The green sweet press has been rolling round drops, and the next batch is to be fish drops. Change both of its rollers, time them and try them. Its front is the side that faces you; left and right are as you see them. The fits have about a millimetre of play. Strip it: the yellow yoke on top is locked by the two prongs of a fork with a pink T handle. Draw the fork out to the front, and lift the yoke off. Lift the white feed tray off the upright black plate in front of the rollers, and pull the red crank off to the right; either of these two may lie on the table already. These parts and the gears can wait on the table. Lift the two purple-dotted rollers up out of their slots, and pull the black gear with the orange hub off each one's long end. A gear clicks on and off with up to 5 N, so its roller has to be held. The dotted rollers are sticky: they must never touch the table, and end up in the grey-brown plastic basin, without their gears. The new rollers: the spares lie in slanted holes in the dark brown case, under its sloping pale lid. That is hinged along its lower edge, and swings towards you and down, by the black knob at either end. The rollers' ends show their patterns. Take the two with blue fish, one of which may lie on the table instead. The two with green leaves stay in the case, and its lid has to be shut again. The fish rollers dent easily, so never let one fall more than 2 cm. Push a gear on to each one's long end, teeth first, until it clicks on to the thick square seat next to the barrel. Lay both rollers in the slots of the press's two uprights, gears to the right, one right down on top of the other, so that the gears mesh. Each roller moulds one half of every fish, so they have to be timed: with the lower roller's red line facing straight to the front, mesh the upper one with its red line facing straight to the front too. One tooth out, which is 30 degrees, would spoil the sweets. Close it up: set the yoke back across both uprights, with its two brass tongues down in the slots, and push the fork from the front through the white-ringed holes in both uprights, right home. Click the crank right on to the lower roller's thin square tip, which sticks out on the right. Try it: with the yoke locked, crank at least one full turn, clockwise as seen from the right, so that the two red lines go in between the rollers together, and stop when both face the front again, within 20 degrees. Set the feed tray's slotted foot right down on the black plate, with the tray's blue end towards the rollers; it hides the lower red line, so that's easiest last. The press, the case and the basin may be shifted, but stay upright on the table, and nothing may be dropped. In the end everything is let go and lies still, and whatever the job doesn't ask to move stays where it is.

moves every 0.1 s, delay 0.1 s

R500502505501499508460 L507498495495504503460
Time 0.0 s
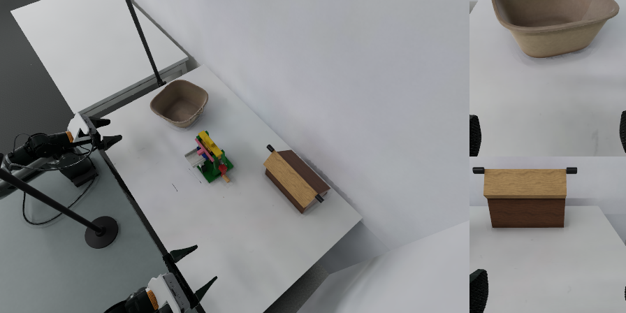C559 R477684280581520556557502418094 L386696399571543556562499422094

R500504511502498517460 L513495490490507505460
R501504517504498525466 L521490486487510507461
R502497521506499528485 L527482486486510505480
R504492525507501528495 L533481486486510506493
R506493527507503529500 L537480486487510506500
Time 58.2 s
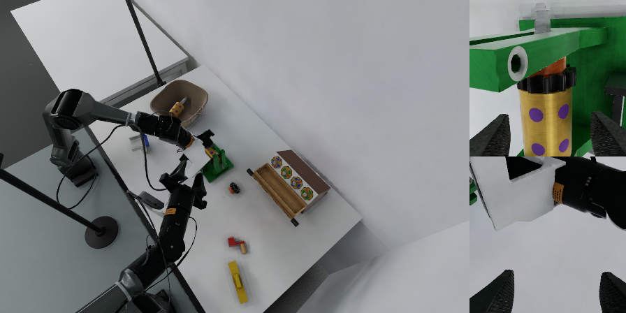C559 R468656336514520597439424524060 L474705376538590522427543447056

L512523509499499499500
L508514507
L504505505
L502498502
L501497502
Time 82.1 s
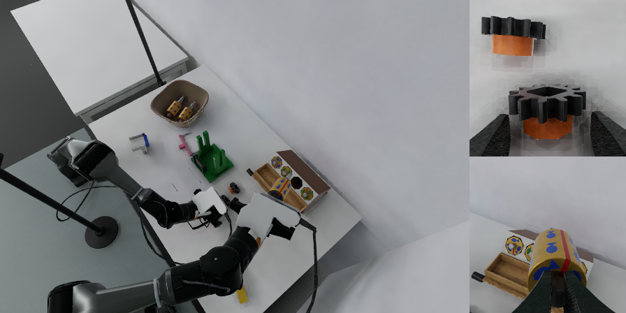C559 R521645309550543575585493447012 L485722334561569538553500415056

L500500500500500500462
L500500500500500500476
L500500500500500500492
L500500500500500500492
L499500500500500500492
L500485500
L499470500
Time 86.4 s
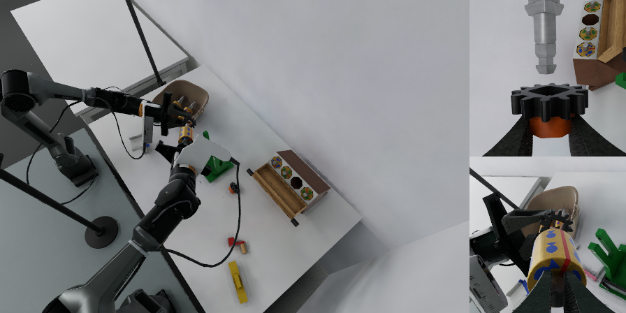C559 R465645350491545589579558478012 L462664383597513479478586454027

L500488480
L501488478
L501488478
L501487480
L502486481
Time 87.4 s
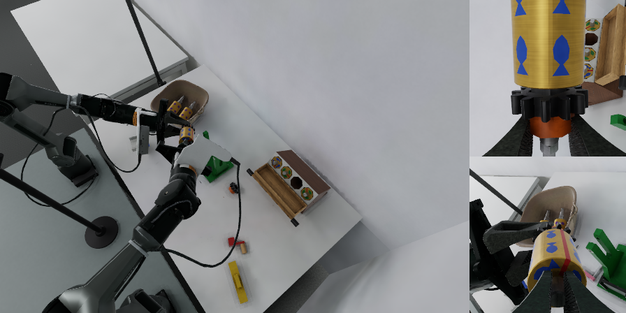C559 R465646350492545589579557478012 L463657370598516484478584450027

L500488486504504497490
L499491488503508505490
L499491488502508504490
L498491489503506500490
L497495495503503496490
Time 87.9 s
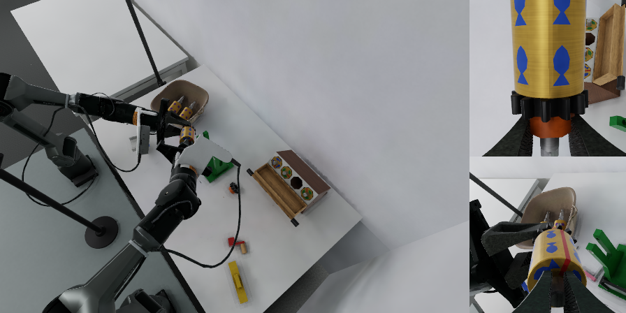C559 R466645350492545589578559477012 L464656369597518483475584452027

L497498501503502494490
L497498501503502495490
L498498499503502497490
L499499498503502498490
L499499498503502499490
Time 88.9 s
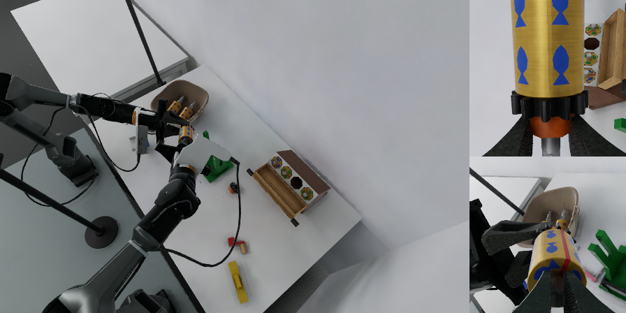C559 R465645350492545589579557479012 L463656369597514481478586454027

hold
L500499499501500500540
L500499500501500500540
L500499500501500500528
L500499500500499500508
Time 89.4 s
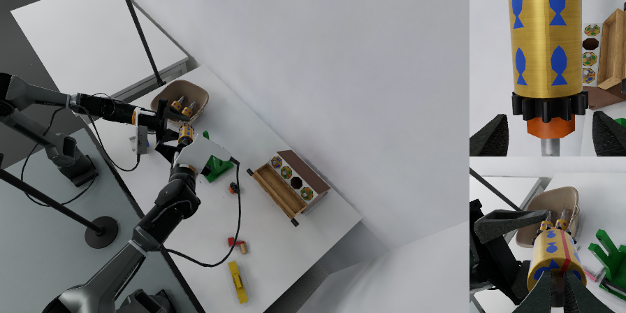C559 R465645350491545589579558479012 L463656369597514480478586454062

hold
hold
hold
L485498504
L469498507
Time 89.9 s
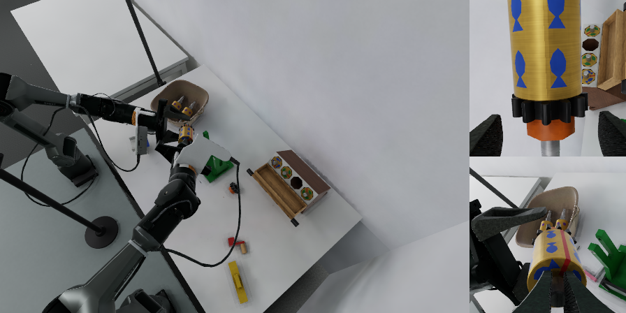C559 R465645350492545589579557479012 L463656369597513480479587455066

L459499509
L457501509
R504496498502500493490 L476500504492498503500
R507492496503500486490 L495499502484495505500
R513485493504500475490 L512497504473490506500
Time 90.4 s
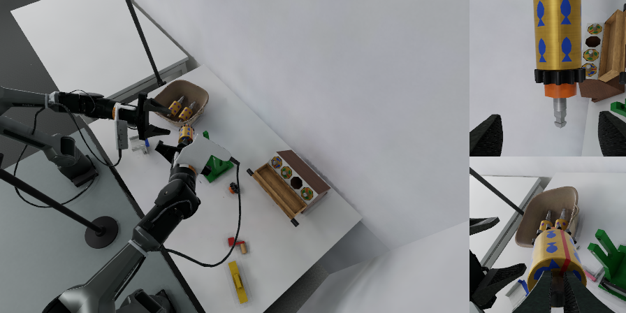C559 R465645350492545589580556479012 L450652372598512481481586452066

R518479492505501466490 L520494507465486507500
R521475491506501461490 L523490510460483508500
R523472491506502458490 L523492511457483509500
R523471492505502458490 L521494510457483509500
R524471492504503459490 L519495508458484508500
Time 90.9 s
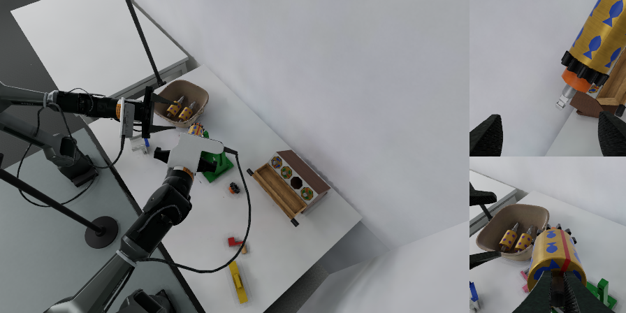C559 R471639346509542590597518483012 L457645373599513494488552416066

R522475493503503465490 L518495506458486508500
R520476495504503470490 L516495504459487508500
R515481497504503480490 L514495501459489507500
R511485499504503487490 L513494498460489507500
R508488500504504492490 L512494496460490507500
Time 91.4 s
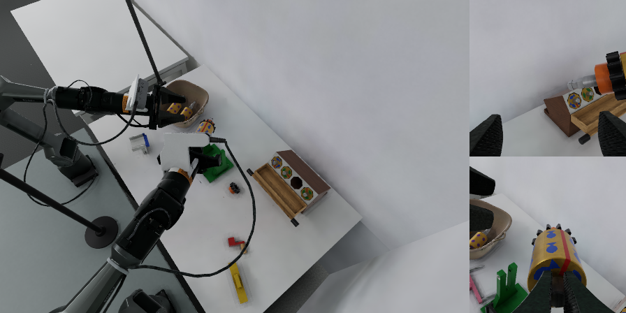C559 R476634344521537591597482484012 L463640375597524505508488401066

R507489500504504494490 L512494494460491507500
R508489500504504495490 L510494491461492507500
R508489499504503495490 L509494489461493507500
R507491499504503496490 L508494488462493508500
R505494499502502497490 L508494487462494508500
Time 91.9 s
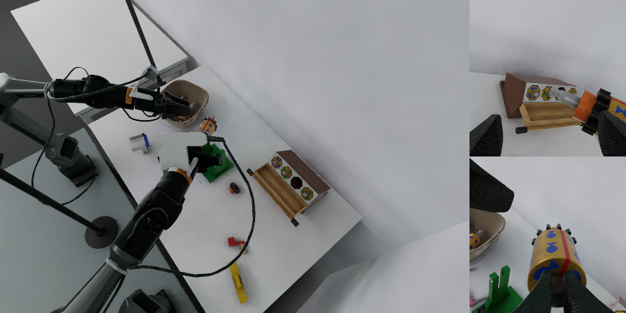C559 R476632344524534591596479483012 L466637371593536500523440424066

R503497500 L507494485462495509500
L507493484462495510500
L506493484462496511500
L505494484461496512500
L504495485462497513500
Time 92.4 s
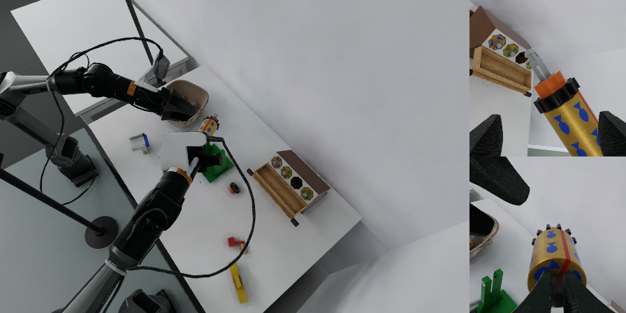C559 R477631344526533591595477481012 L469632361587546481541412475066

L503496485463497514500
L502497489469498512500
L501499491475498511500
L500501497485499507500
L499502500493499504500
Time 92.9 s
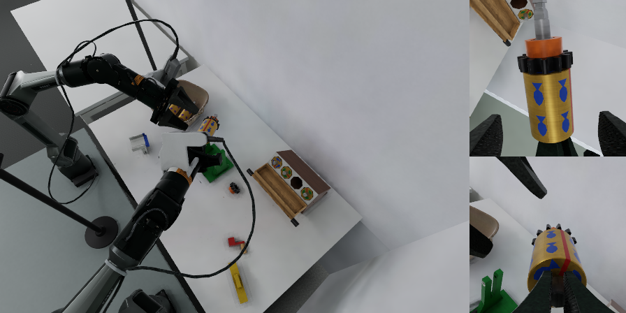C559 R477631344526533591595477481012 L470630355580547464554417513066

L499503502
L499503503
L499502503
L499503503
L499502502
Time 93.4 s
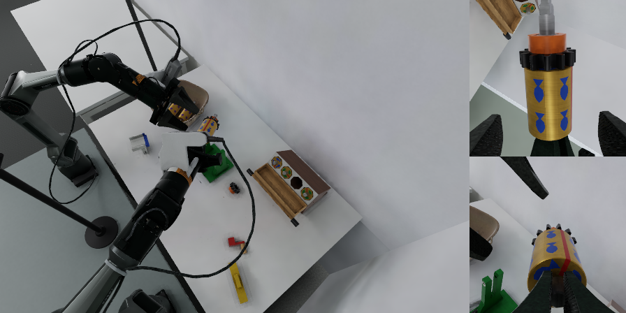C559 R477631344526533591595477481012 L470630355580547463555418515066

L499502501
L500502501
hold
hold
L511506499
L521511496
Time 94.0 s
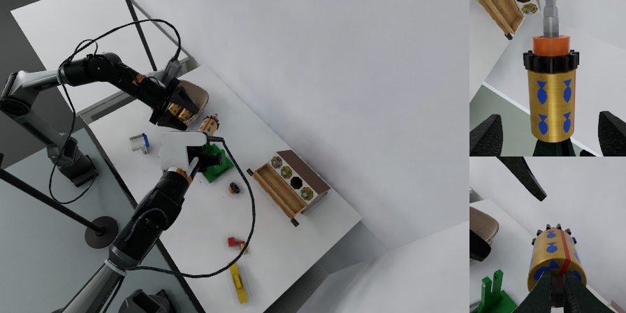C559 R477631344526533591595477481012 L470631355580548463556418515066

L526512494
L525510493501499498500
L523506491501499497500
L521503491501499496500
L514498493500499496500
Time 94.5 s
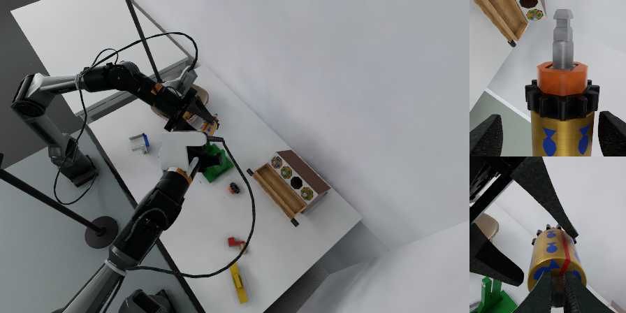C559 R477631344526533591595477481012 L480638353579550464558420515066

L507495496500500496500
L502491498501500496500
L501490498501500496500
L501489498501500496500
L501490498501500496500
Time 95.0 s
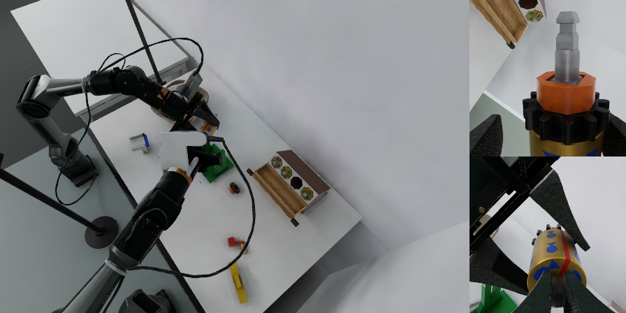C559 R477631344526533591595477481012 L482639353579549464557420516066

L500492498501500497463
L500494499501500498463
L499496499501500499477
L498498499501500500490
L498498499500500500490
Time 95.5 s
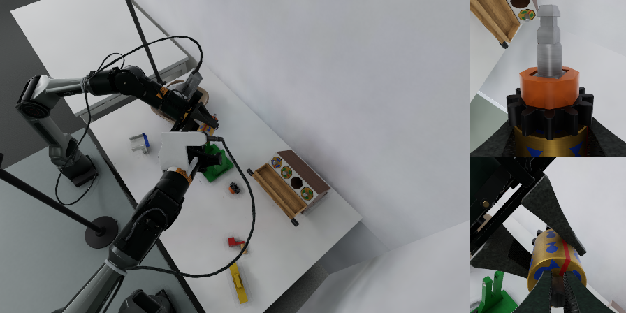C559 R477631344526533591596477481012 L482638352580548465555418516040

L498498499500501500490
R501500500501500500529 L498498499
R501500500501500500529 L498498499
R500500500500500500522 L499498499
R499503499 L500497500
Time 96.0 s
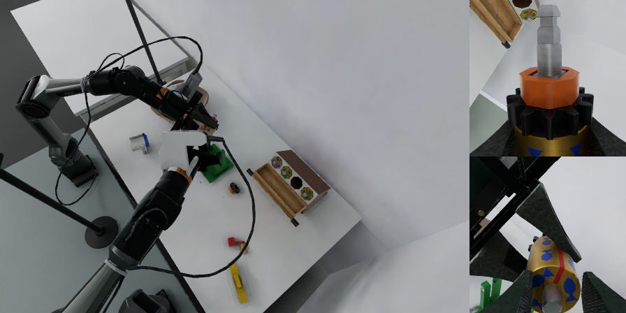C559 R478630344526531591595477480039 L482638352580549464556419515040

R499504499 L500497501
R499504499 L500497501
R499504499 L500497501
R496503488 L500497501
R493501478497499501500 L500498501
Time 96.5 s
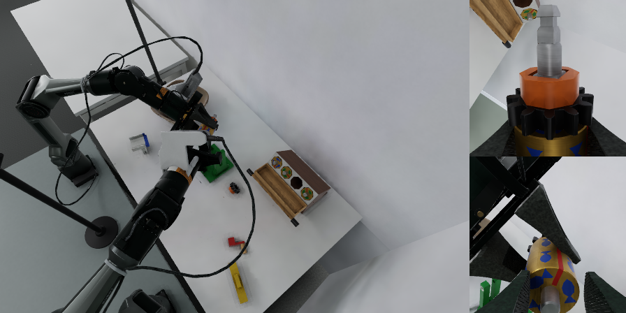C559 R478630344526531591595477480039 L482638352580549464556418514040

R491498471
R489496470
R492500480 L500505509506504498490
R495504491 L499510518512508496490
R498507498 L498517524523514495490
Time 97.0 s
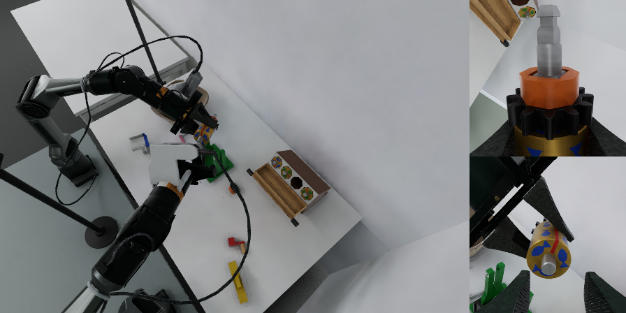C559 R475626334527532591595476481039 L482637354580547463554416509040

R499508500 L498522525531517496490
R499507501 L497524521537519498490
R498507501 L498525519540520499490
R499506501 L498525520541520501490
R499504501 L498525523543520502490
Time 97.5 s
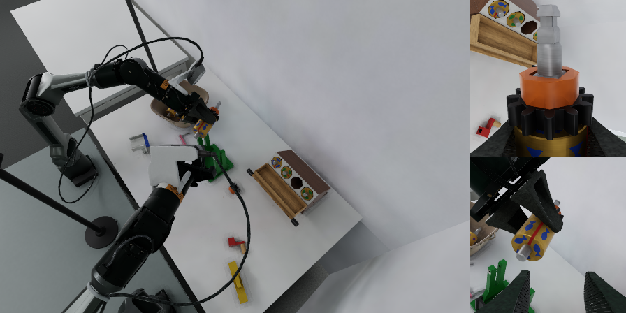C559 R475628334526533591595477481039 L481642362576556466543418462040

L497525525543519503490
L497525526543519504490
L497525528543519506490
L497524528543519507490
R505510498493498495500 L497523529543519508490
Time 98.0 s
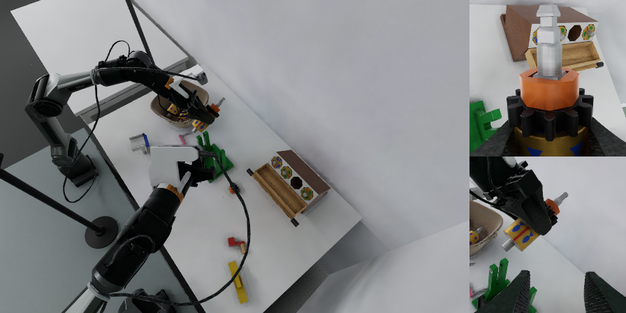C559 R474628334526533591596477481039 L480649372568572485523460411040

R510519496487497490500 L497523529543519509490
R530535498479499482500 L497523526542520511490
R548546500475501476500 L497523525542521512490
R562551502474503472500 L497524523542522513490
R568551503476503470500 L498525521541523514490
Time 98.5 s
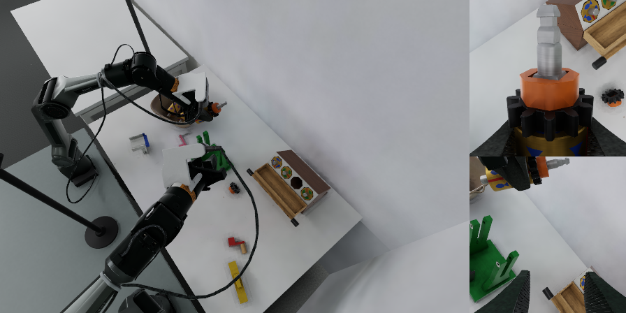C559 R483640333530548582590458491039 L479654381561579505498508400040

R569551505476501467500 L499529515539525516490
R568550507475498464500 L498534510538527517490
R559546511475492462491 L497542501534529518490
R551542513474487462491 L496549495531531519490
R538535518474482463494 L497548491524527516490
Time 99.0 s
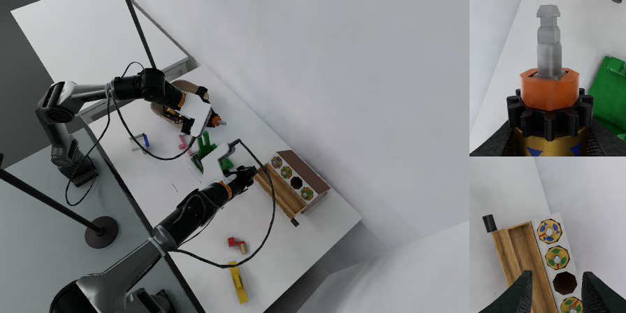C559 R510668336550560562563425521032 L478666381552583520452547426040

R529530521475479465500 L496544490518523514490
R518524525474475467500 L496529497512514509490
R511519528474472468500 L497517503508507505490
R506510529473471469500 L497509508506502503490
R505502530473471469500 L497507508505500503490
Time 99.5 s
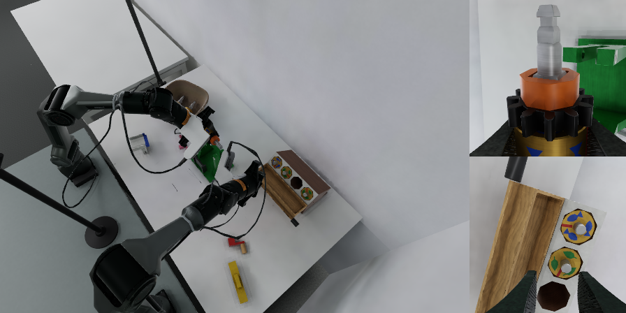C559 R518687343553565554522428566031 L478676376548585519434550444040

R506493527472473470500 L496507508505499503490
R507489522471476470500 L496507508505499503490
R508483514473481473500 L497518507504499503490
R509478508477486476500 L498528505503499502490
R507476503486492482500 L500523502
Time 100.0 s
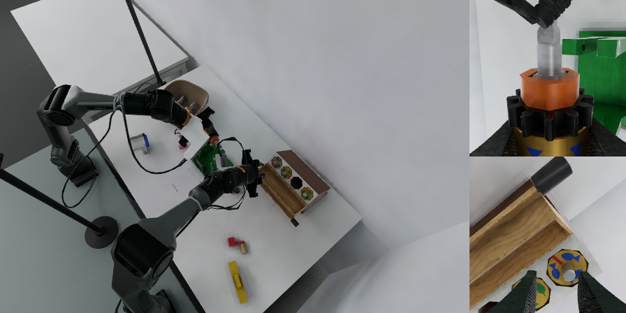C559 R521690351557568546482456588031 L477680378547586522433550446040

R505477500492495487500 L501513501
R504478498497497491500 L501503500
R503479498498498493500
R503479498499498493500
R503479498499498493500
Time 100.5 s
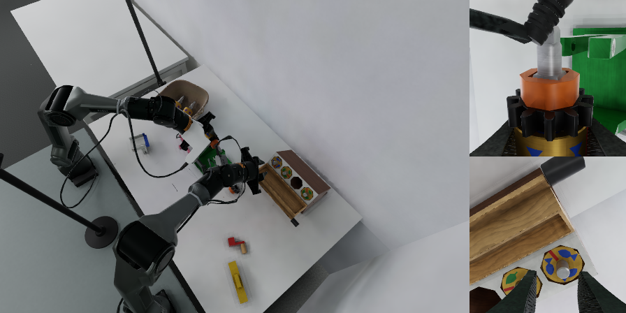C559 R521690352559568544476462589031 L477683378546586522433550446040

R502481498499498494500
R501484499500499495500
R500490500500499497500
R500496500
hold
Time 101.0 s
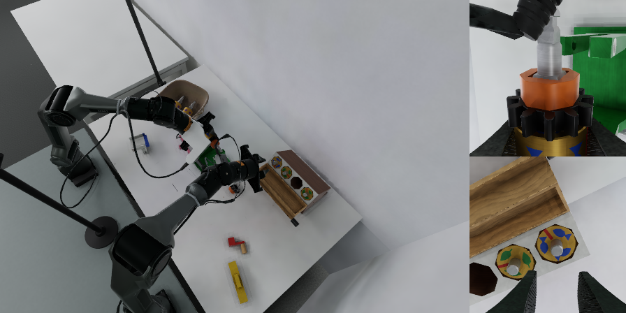C559 R522685352562565545472464589031 L477683378546586523433551446040

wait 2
R505503496504507504500
R510505491507513508500
R514507488514522513500 L502506499500499501490
R517510485518527516500 L503512497500498502490
R514511488522530519500 L503515497
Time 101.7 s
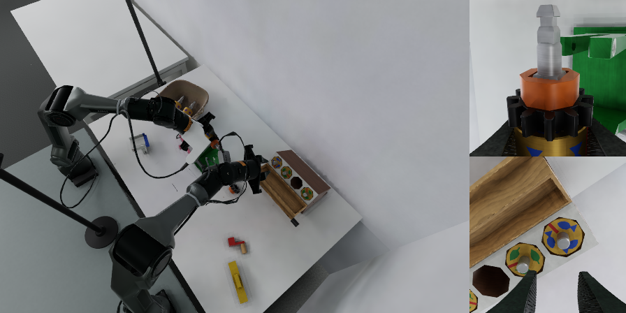C559 R524685349563565542493451587031 L477684378546586523433550445040

R511511491523530519500 L502515498
R506509496525530519500 L501510500
R503507499527529519500 L500508501
R499505503528528520500 L499505503
R495503507528527520500 L498504504
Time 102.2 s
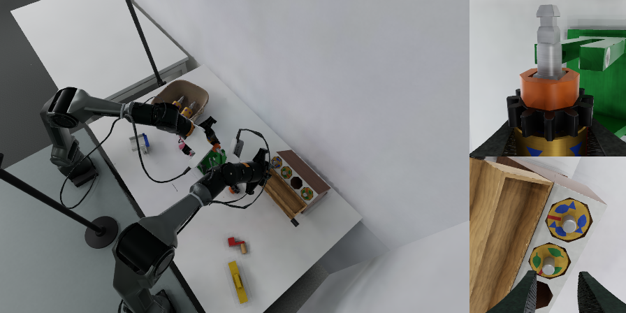C559 R526685348564566540539428557031 L478688377545586523433550445040

R491502510529526521500 L497503505
R489502511530526522500 L496502506
R487502512530525522500 L497501505501500501490
R487500513530525522500 L498500505
R487498512530525523500 L499501504502500501490
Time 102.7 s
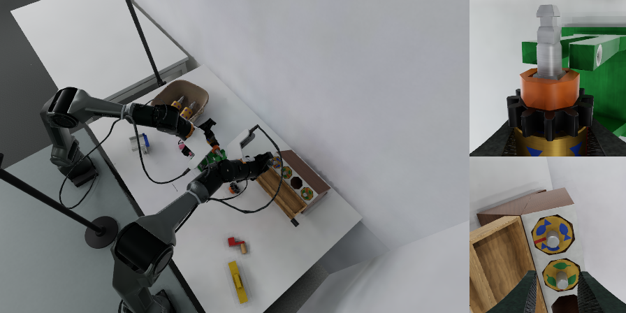C559 R522684352562565544570429508031 L477690377544587523432549445040

R489497511531526523500 L499503504
R490497508530526523500 L500506503502500502490
R492496507530526523500 L500510502502499502490
R496496503529527523500 L501514501502499502490
R499498501529528523500 L501516500502499503490
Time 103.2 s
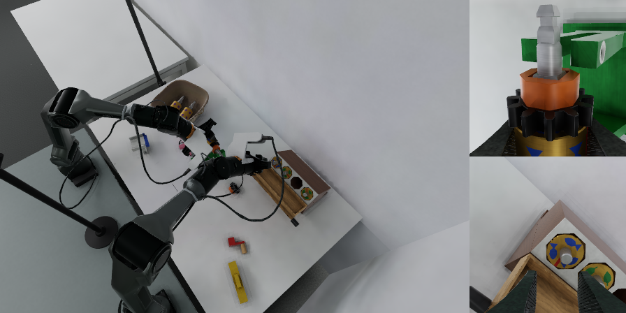C559 R519683355560564547580454461031 L477691378544586525432550446040

R503500497528528522500 L500513500502500502490
R507502493526529521500 L499508501
R510503490521525517500 L499504501
R512505488516521514500 L499502501
R510505490509513508500 L499502501
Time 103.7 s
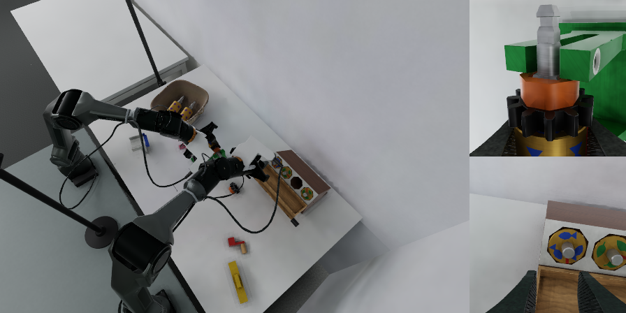C559 R521683354562564546562497421031 L478694378543586527432550447040

R506505492504507504500 L498502501
R503505495501503502500 L498502501
R502505495 L499502501
R502505496 L499502501
R502505496
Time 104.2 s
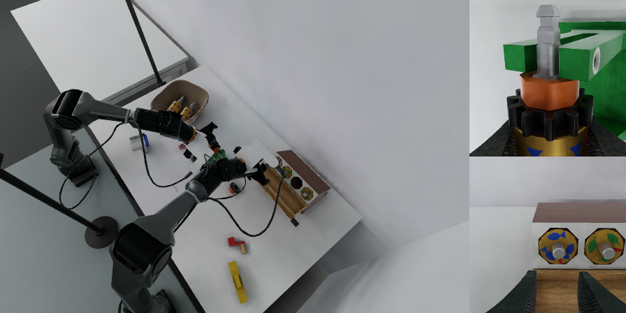C559 R522683353562564545558502418031 L478694378543586527432550447040

R502505496
R502503497
hold
hold
hold
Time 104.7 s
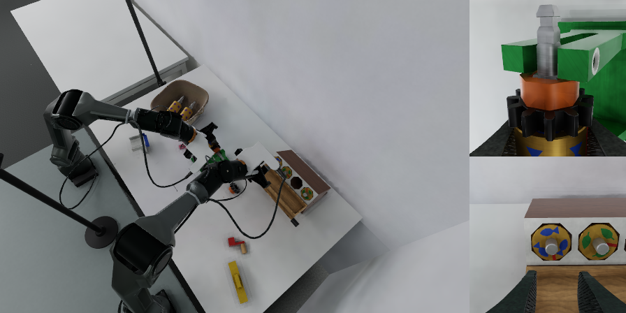C559 R523684352563564544556502418031 L478695378543586527431550447040

hold
R505505505 L499509500
R510511510 L499518500
R514515514 L501525500
R516515517501499499500 L501529500
R516513517 L501529500
R517512517501498498500 L501528500
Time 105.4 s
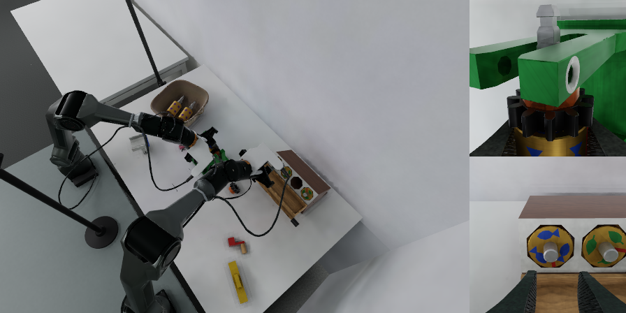C559 R527691355562565543557500418031 L477703378542587527431550448040

R517511517 L501522500
R517510517 L502517499
R511504513 L502513500
R506499509 L501511499
R503494506 L501507499
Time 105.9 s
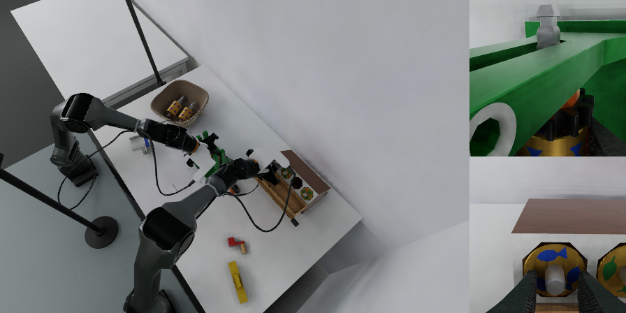C559 R532697359562565543557500418031 L477710378542587528431550447040

R502492505 L501504499
R502492505 L501503500
R501492504 L501503499
R501494504 L501503499
R500496502 L501503499
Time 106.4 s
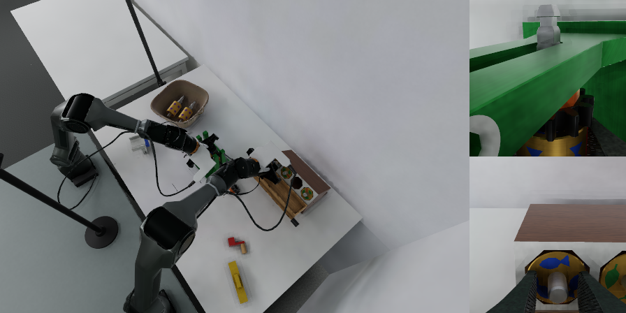C559 R533696360562564544558500418031 L477711378542586528431550447040

R500497501501499499475 L501503500499500500517
R500499501500499500475 L500503500499500500517
R500500500500500500488 L499502500499500500512
R499500501500500500495 L498501500
R499500500501500500495
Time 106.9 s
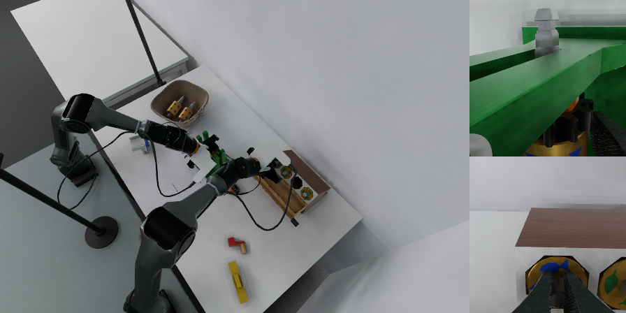C559 R533695360563564545558500419012 L478711378543586527431551448056

R499500500500500500495
R491490494
R483480488501499500490
R475473482 L492490496500499501500
R471469479 L485479493
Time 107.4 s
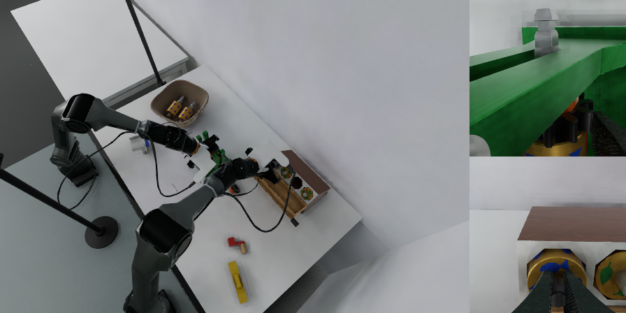C559 R529691357562563546559501419012 L477711378543586527431551448056

R470469478 L480468489
R470470478 L479460486499498501500
R470471479 L479461480494491498500
R471472479 L479466477489483495500
R476480480499501501490 L482479473485473493500
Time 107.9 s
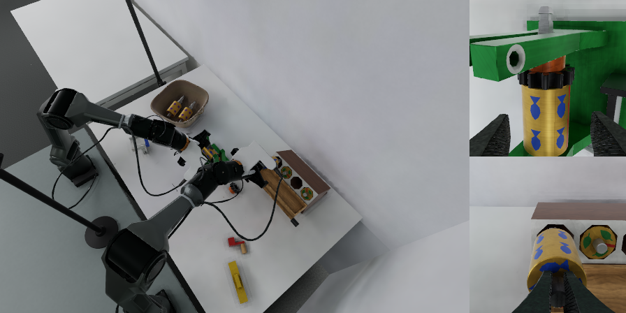C559 R518677349563562547559502419012 L470697372543587526437549440056

R481486482500502503490 L485490472482466493500
R489494485502504505490 L490503472484462495500
R493499487503505507490 L494510474487461497500
R498501486506508511490 L501515477493460497500
R502502482508511515490 L506520479497460496500
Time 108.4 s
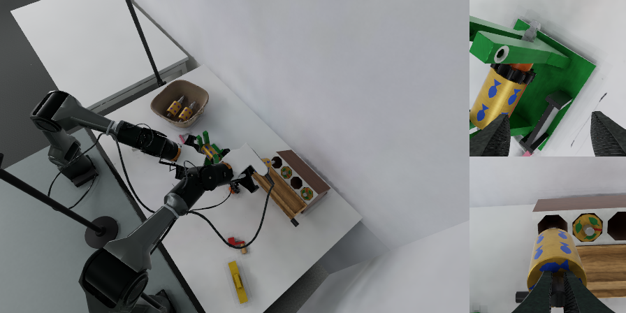C559 R512672344561563547553511416012 L466697360537589526479535409056

R506502475513517521490 L512523481500460493500
R508502470516521525490 L515522482502461489500
R508500469520524528490 L521520482502463483500
R508500469522524529490 L526516482501465479500
R507498472524524530490 L533510481497469473500
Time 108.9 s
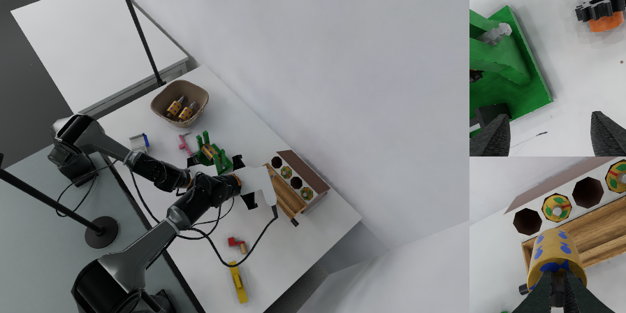C559 R515670331554571546517544412012 L474709348534585539533529410056

R506496474525523530490 L536505481493473470500
R506490477527522529490 L534497484492480472500
R506486479529522528490 L531491486492487475500
R507478481532521526490 L521488493497493484500
R508473483535520525490 L512487499501497491500
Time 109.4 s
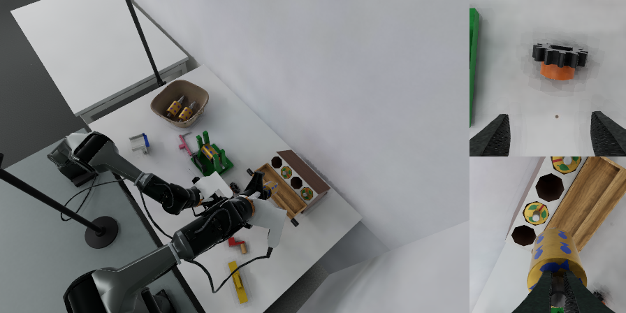C559 R518664319545571554473568432012 L484713340547579539561503421056

R508465482537519522490 L506487504504499495500
R508460482539518519490 L504487505505500497500
R506462484534514513490 L503487506505500497500
R504467487529511509490 L502487506505500498500
R502481496519506506490 L502489504504500498500
